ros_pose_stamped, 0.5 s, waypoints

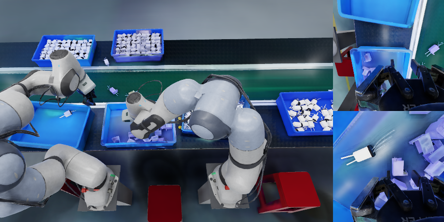R 287 121 40, 1 -1 -100, -66 -75 0, 55. L 371 369 238, 3 -4 -100, 100 7 3, 45. Camera -187 -21 1097, 49 0 -87, -2 -100 -1
right_pose: {position: {x: 0.2872, y: 0.1213, z: 0.0401}, orientation: {x: 0.937, y: -0.350, z: 0.004, w: 0.004}}
right_gripper: {position: 0.0549}
left_pose: {position: {x: 0.3708, y: 0.3692, z: 0.2379}, orientation: {x: 0.682, y: 0.731, z: -0.003, w: 0.023}}
left_gripper: {position: 0.0453}

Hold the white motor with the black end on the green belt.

right_pose: {position: {x: 0.2872, y: 0.1199, z: 0.0271}, orientation: {x: 0.940, y: -0.341, z: 0.002, w: 0.002}}
right_gripper: {position: 0.0559}
left_pose: {position: {x: 0.3708, y: 0.3692, z: 0.2379}, orientation: {x: 0.682, y: 0.731, z: -0.004, w: 0.023}}
left_gripper: {position: 0.0446}
